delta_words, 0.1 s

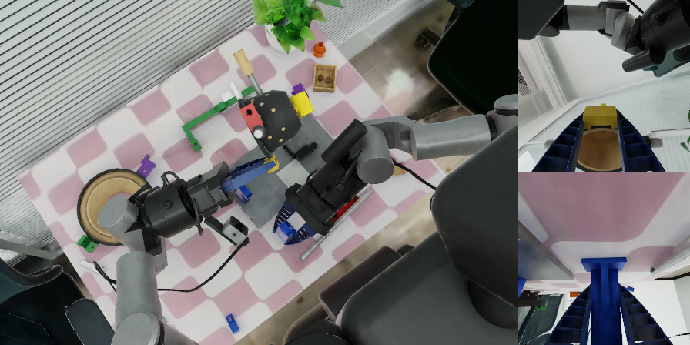R 52 1082 137, -54 70 -46, 65 0 -76, 32. L 15 820 230, 88 -27 38, 6 88 48, 38. Camera 1120, 0 97 25, 100 0 0

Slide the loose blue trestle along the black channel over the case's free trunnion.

R up 4 tipaway 0 close 32 L left 3 up 3 near 1 cw 1 tipleft 2 close 38
